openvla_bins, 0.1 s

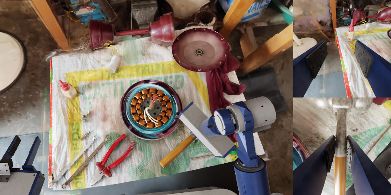R 165 121 687, 6 25 97, 66 72 -22, 18. L -334 125 574, 2 -72 69, 100 6 3, 48. Camera 734, 5 -33 -94

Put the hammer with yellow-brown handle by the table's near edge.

127 136 132 128 132 135 0 128 128 128 128 128 128 144
